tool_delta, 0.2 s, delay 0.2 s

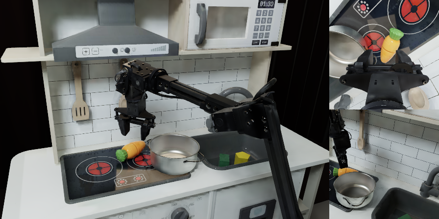R -61 301 612, 1 98 19, -94 -6 32, 43. Camera 385, 1 37 93, 100 -3 0

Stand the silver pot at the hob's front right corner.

R506477497500511467494
